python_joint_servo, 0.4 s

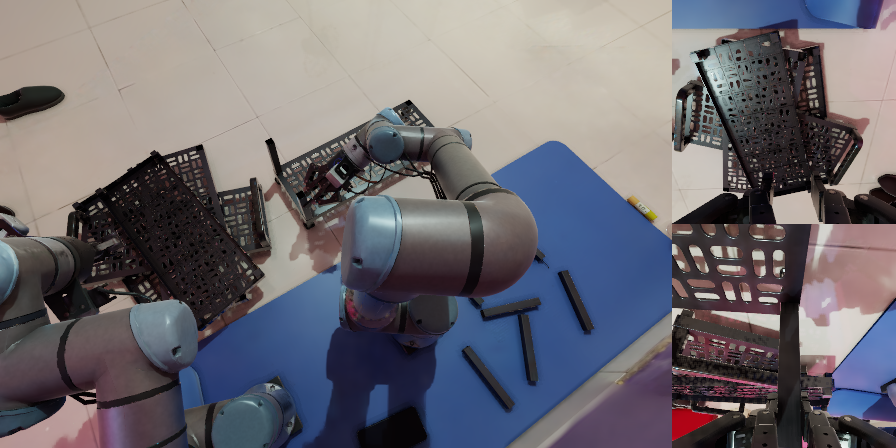R joints 55 -90 125 -85 -46 -143, 405 -122 173, 1 84 -54, -100 -2 -4, 21. L joints 71 -126 112 -102 -80 -15, 377 290 421, 45 2 -89, 1 100 3, 36. Camera -2 24 1003, 34 -20 -92, -51 -86 0
right.servo_j([0.962, -1.567, 2.181, -1.477, -0.808, -2.498])
right.gripper.move(0.021)
left.servo_j([1.241, -2.191, 1.962, -1.780, -1.403, -0.258])
left.gripper.move(0.036)

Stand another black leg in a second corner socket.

right.servo_j([0.957, -1.546, 2.171, -1.461, -0.801, -2.504])
right.gripper.move(0.000)
